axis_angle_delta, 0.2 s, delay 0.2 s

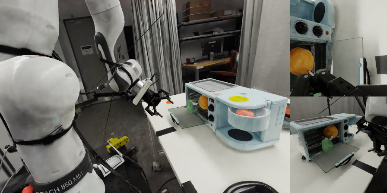R 450 169 131, 48 -57 -66, -67 25 -70, 89. Camera 98 -332 433, 40 86 -32, 87 -47 -17

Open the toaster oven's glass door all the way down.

done
